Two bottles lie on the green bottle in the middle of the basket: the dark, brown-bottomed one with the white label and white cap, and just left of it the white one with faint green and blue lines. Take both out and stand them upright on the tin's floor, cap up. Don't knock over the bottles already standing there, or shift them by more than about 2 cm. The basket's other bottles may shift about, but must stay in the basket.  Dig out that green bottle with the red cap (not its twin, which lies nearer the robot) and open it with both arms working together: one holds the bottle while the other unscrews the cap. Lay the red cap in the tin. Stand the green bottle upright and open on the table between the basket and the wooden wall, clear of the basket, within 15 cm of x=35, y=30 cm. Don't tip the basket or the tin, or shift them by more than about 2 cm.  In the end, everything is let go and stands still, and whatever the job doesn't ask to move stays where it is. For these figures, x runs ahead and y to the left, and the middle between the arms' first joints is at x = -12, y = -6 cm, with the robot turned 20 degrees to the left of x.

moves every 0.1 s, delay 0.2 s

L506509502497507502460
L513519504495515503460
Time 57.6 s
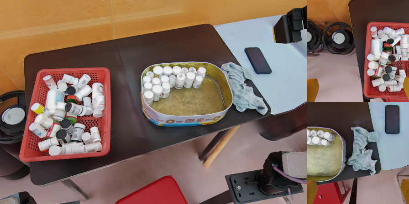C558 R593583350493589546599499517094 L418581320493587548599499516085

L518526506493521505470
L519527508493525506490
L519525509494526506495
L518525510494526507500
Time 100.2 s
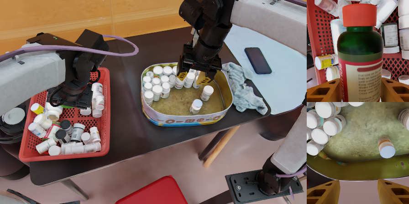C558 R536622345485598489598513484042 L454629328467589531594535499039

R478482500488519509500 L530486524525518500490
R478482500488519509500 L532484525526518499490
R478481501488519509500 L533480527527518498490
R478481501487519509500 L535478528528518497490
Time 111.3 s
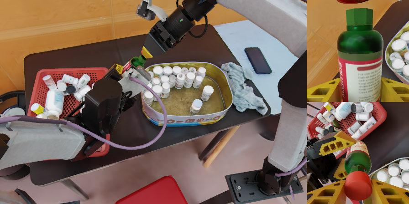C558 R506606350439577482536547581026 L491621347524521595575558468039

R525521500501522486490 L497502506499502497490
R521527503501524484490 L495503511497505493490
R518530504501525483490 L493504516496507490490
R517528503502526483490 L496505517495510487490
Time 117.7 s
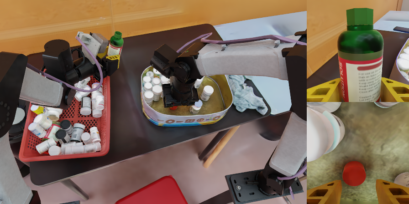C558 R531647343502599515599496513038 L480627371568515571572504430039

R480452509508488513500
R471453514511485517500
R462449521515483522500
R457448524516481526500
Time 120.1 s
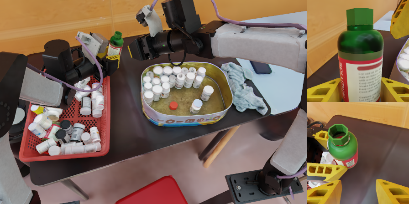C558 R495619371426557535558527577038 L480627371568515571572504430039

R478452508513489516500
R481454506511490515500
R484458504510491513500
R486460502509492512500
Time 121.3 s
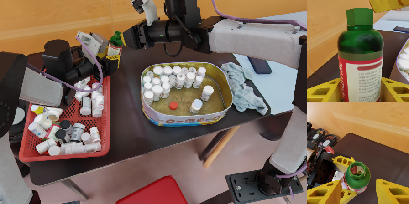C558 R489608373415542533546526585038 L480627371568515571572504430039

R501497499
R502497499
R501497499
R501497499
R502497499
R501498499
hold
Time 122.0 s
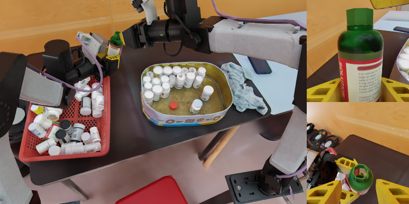C558 R489607373415541532545526586038 L480627371568515571572504430039

R501502500
R501504500
R501504500
R501504500
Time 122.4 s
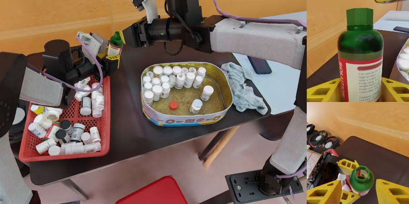C558 R489606373415541533545525585038 L480627371568515571572504430039

R501504500
R501504500
R501504500
R495506503
R490508505499500500500
R487510506
R486511509499500501500
R484511508499500502500
R484510508
R484507507
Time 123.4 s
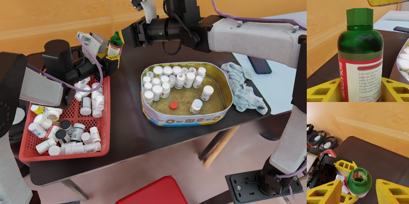C558 R487609375415541533546526585038 L480627371568515571572504430039

R483505508
R484505507500500503500
R487505506
R490506504
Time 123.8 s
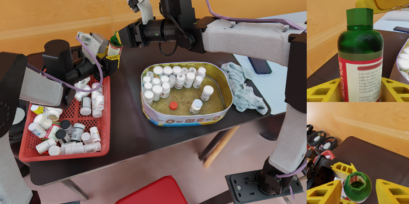C558 R485609376415540533545526585038 L480627371568515571572504430039

R491505504
R491505504
R491506503
R491506503
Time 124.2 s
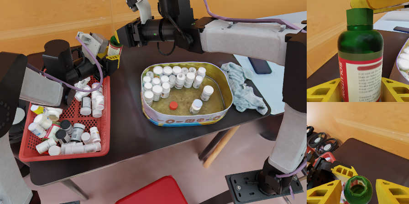C558 R484609376414539533545527585038 L480627371568515571572504430039

R493505502
R496503501
R498498501
R499497501
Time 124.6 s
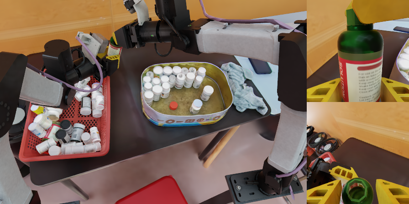C558 R483611377414539533545528585038 L480627371568515571572504430039

hold
hold
hold
hold
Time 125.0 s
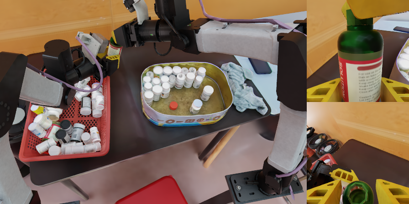C558 R482610377414538533545527585038 L480627371568515571572504430039

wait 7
R500501500500500499469
R501502500499500499469
R501501500499501499485
R501502500500501499488
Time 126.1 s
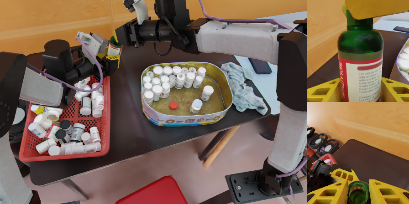C558 R482610377413538532544528585021 L480627371568515571572504430039

R501501500500501499488
R501502501500501499488
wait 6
L500500500500500500519
L500500500500500500519
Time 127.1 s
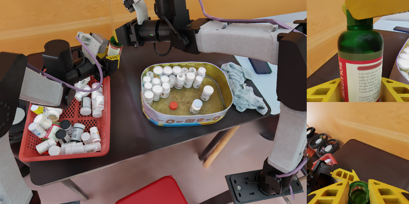C558 R482610377414538533544528585021 L480627371568515571572504430039

L500500500501500500515
R499497498
R498495497500497502490
R498495498500497503490
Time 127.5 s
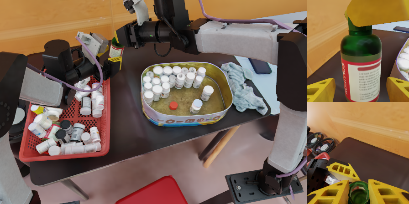C558 R483612378416541535548527583021 L480627371568515571572504430057

R498495497500497502490 L489499489
R498495498500497502490 L479498478
R498496499 L480497478
R487496509503502497490 L481487475
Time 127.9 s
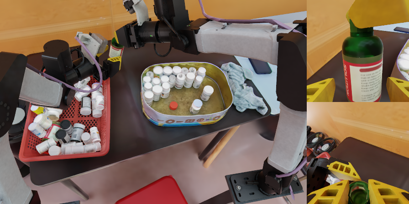C558 R483612377415541534547527584021 L477629369567516572573503432057

R476496519506506493490 L483480473504504500500
R475498522507508491490 L485484472503504500500
R475505523507511487490 L482485471503504500500
R477511525506513483490 L483489469502504500500
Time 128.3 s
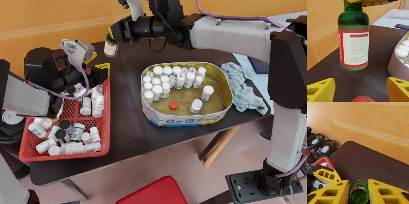C558 R476608381416539537548522585021 L469627363566516574574502433057

R481512526505513484490 L485492471501504501500
R484522525505513484490 L493493480501504501500
R486531524504513483490 L502495488501505501500
R487533524504513484490 L505500491500505500500
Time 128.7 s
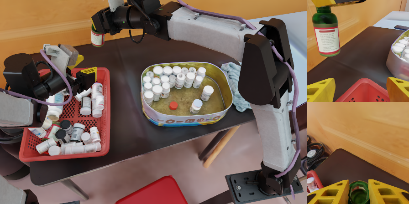C558 R465608388423544546555511582021 L462624356566514574574504433057

R492543518502510487490 L504501492499504500500
R498549512500507490490 L503501492499503500500
R501549510500506493490 L503501493
R499544510500505495490 L502501494
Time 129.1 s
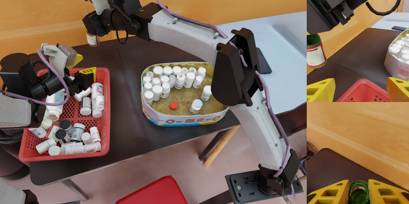C558 R460618393431550552562503579021 L463623356568514572573504432057

R498538510501504497490 L501498497
R498532508502503498490 L500498498
R498525508503503499490
R499518507503503500490
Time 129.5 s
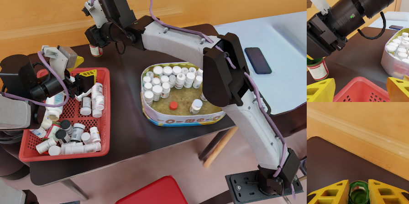C558 R459631395434554552563502578021 L464624354569514571572503430057

R500516506502503500490
R501517505502503499490
R502520504501503498490
R502522504501503498490
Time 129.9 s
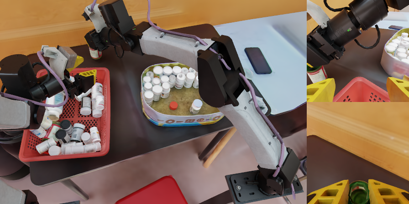C558 R458633396433552553563502578021 L464624354569514571571503430057

R503522503500503497490
R503523503500503497490
R504519503500503497490
R504515503501503498490
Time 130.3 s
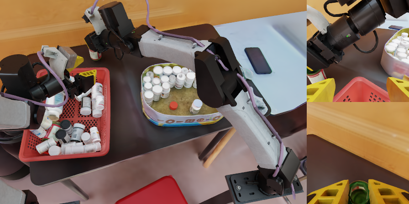C558 R457636397433552553563502578021 L464624354569514571571503430057

R504511503501503498490
R504510503501503498490
R504510502501503498490
R504510502501503498490
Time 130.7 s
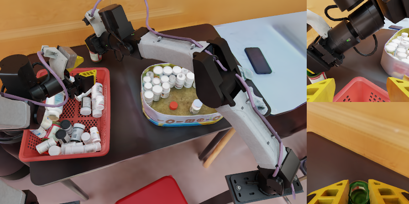C558 R457638397433552553563502578021 L464624354569514571571503430057

R503509502501503498490
R503507501
R503508500
R502508499
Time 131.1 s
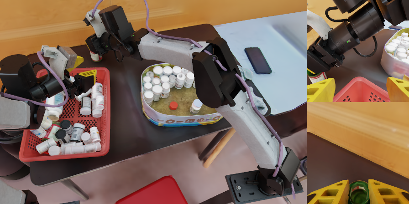C558 R458638398434551555564500577021 L464624354569514571571503430057

R502507499
R502507498
R502507498
R502507498
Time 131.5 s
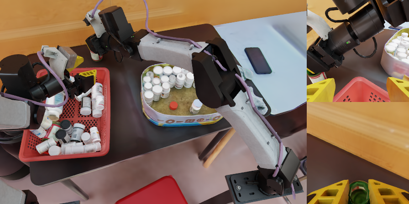C558 R458638398435550556565500576021 L464624354569514571571503430057

R502507498
R502507498
R502507499
R502506499
R502506499
R502506499
R502506499
R502506499
R502506499
R502506499
R502506499
R502506499
R501506498498500498524
R501506498498499498524
R501503499499500499517
R496487503503500504500
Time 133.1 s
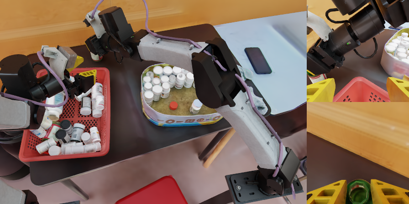C558 R459643396437556554565500576043 L464624354569514571572503430057

R492471506506500508500
R490467508507500509500
R493455506506500508500
R496444503505500507500
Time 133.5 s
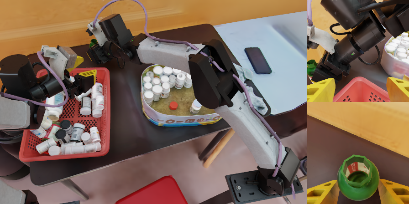C558 R460647396439559553565499576043 L464624354569514571572503430057

R501433499505500506500
R505420495505500506500
R504426496505500506500
R514431488503500505500
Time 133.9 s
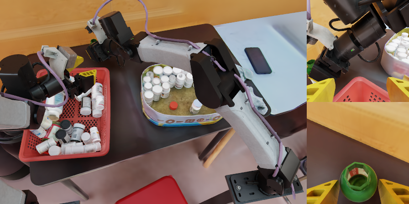C558 R460637395437556554565499576043 L464624354569514571572503430057

R523444480
R521465482
R511472490
R503479496
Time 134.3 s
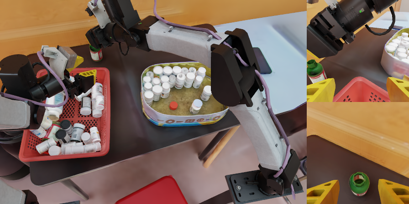C558 R465624391437554555565499576043 L464624354569514571572503430057

R503489496
R503490497
R503490497
R502487497
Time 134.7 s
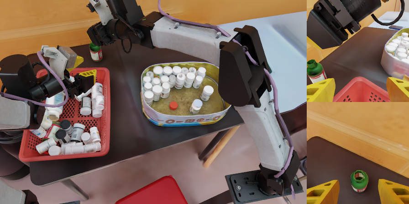C558 R465622391436554555565499576043 L464624354569514571572503430057

R501486498
R500488499
R500494500
hold
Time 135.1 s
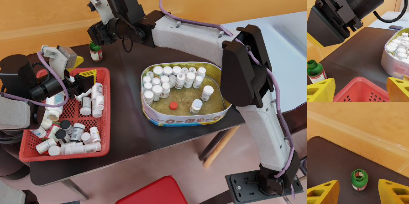C558 R466619391436553556565499576043 L464624354569514571572503430057

R500504500
R500503500
R499503500
R500503501
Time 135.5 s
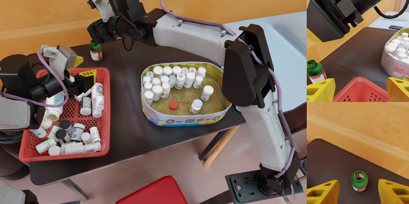C558 R466618391436552556565500576043 L464624354569514571572503430057

R500503501
R500503500
R499503500
R499503500
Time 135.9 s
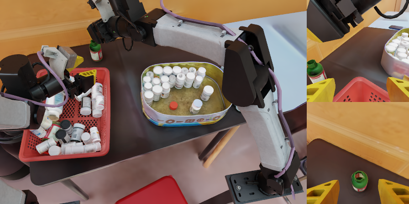C558 R466618391436552556565500576043 L464624354569514571572503430057

R500503500
R500503500
R500503500
R500503500
